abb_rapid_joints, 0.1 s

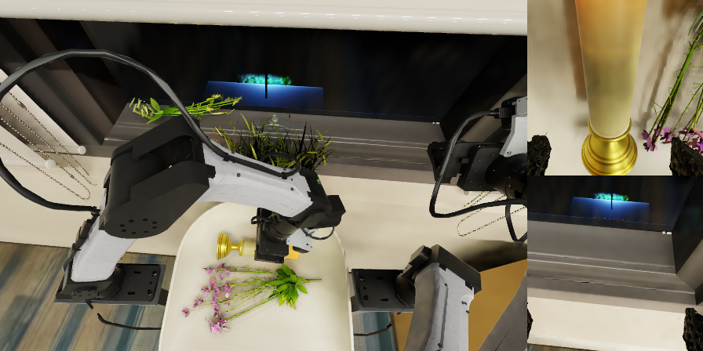R joints -42 28 45 -58 -35 -27, 190 -349 240, 84 1 -54, 1 -100 -1, 94. L joints -74 131 88 -67 -5 15, 106 -5 -23, 0 34 -94, -100 1 1, 75. Camera -79 -23 573, 54 2 -84, 2 -100 -1
T_ROB_R: MoveAbsJ [-42.1,28.2,44.8,-57.6,-35.2,-26.7], vmax, fine, tool0;
T_ROB_R: g_MoveTo 94.0;
T_ROB_L: MoveAbsJ [-74.4,130.9,88.5,-66.8,-5.4,14.9], vmax, fine, tool0;
T_ROB_L: g_MoveTo 75.2;

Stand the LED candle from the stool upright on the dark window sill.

T_ROB_L: MoveAbsJ [-74.2,131.1,88.3,-66.4,-5.3,15.2], vmax, fine, tool0;
T_ROB_L: g_MoveTo 75.3;
